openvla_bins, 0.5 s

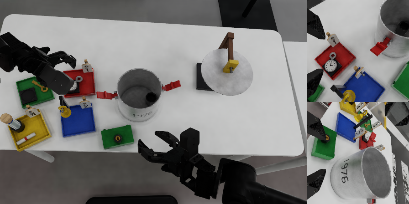R -19 118 853, -63 -39 67, 78 -32 54, 61. L -285 -91 836, 16 10 98, -64 77 2, 57. Camera 962, 8 -36 -93

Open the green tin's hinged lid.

137 142 155 88 186 129 188 147 145 107 124 148 58 172
